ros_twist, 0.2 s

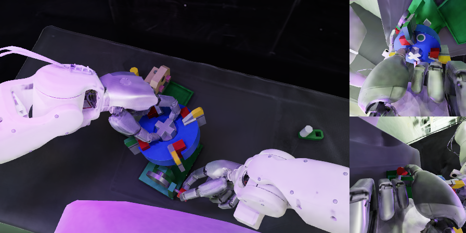R 291 7 106, -58 69 -43, -48 13 87, 20, tips -43 -79 197, -40 -107 198, -21 -75 99, -2 -79 92, 15 -87 82. L 402 85 213, -15 -43 -89, 93 -37 2, 41, tips -49 73 199, -49 125 200, -20 75 102, 0 77 96, 19 83 84. Camera 187 3 796, 38 9 -92, 24 -97 0

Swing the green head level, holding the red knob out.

right_twist: {linear: {x: 0.003, y: 0.004, z: -0.001}, angular: {x: -0.01, y: 0.00, z: 0.00}}
right_gripper: {position: 0.000}
right_thumb: {thumb_x: 0.000, thumb_y: 0.000, thumb_z: 0.000}
right_index: {index_x: 0.000, index_y: 0.000, index_z: 0.000}
right_middle: {middle_x: 0.000, middle_y: 0.000, middle_z: 0.000}
right_ring: {ring_x: 0.000, ring_y: 0.000, ring_z: 0.000}
right_little: {little_x: 0.000, little_y: 0.000, little_z: 0.000}
left_twist: {linear: {x: 0.000, y: 0.000, z: 0.000}, angular: {x: 0.00, y: 0.00, z: 0.00}}
left_gripper: {position: 0.000}
left_thumb: {thumb_x: 0.000, thumb_y: 0.000, thumb_z: 0.000}
left_index: {index_x: 0.000, index_y: 0.000, index_z: 0.000}
left_middle: {middle_x: 0.000, middle_y: 0.000, middle_z: 0.000}
left_ring: {ring_x: 0.000, ring_y: 0.000, ring_z: 0.000}
left_little: {little_x: 0.000, little_y: 0.000, little_z: 0.000}
